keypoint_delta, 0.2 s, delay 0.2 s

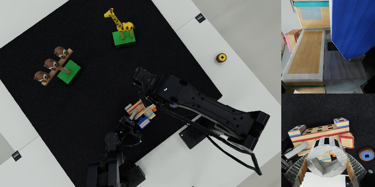R 38 654 21, -19 97 -12, 86 22 46, 57. L -33 768 -50, 52 24 82, -20 97 -16, 62. Camera 833, 0 100 6, 100 0 0

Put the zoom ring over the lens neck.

R507505482507499506471494480 L500500500504479504496520497
